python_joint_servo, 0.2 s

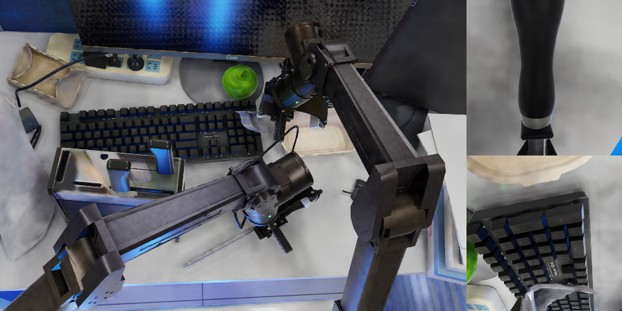R joints 10 116 103 -63 -16 112, 434 -179 125, 15 30 -94, -98 20 -9, 1. L joints -64 138 125 -61 3 1, 223 -175 61, 2 -26 -97, -90 -42 9, 10. Camera -5 4 870, 41 -14 -90, -7 -99 12
right.servo_j([0.171, 2.018, 1.802, -1.095, -0.284, 1.954])
right.gripper.move(0.001)
left.servo_j([-1.110, 2.415, 2.176, -1.070, 0.058, 0.013])
left.gripper.move(0.010)

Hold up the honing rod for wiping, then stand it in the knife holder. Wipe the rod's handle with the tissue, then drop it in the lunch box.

right.servo_j([0.036, 1.884, 1.702, -1.083, -0.467, 1.899])
right.gripper.move(0.000)
left.servo_j([-1.090, 2.283, 2.038, -0.936, 0.146, -0.125])
left.gripper.move(0.000)
